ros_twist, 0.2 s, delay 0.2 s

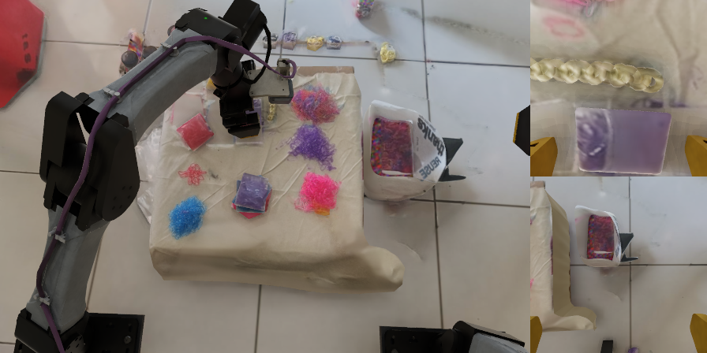R 278 -359 292, 45 -1 -89, -2 -100 0, 93. L 434 41 18, 2 -23 -97, -99 -13 1, 79. Camera 70 -11 716, 31 2 -95, 4 -100 -1

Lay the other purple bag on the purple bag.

right_twist: {linear: {x: 0.000, y: 0.000, z: 0.000}, angular: {x: 0.00, y: 0.00, z: 0.00}}
right_gripper: {position: 0.093}
left_twist: {linear: {x: -0.001, y: 0.005, z: -0.001}, angular: {x: 0.00, y: 0.00, z: 0.00}}
left_gripper: {position: 0.079}
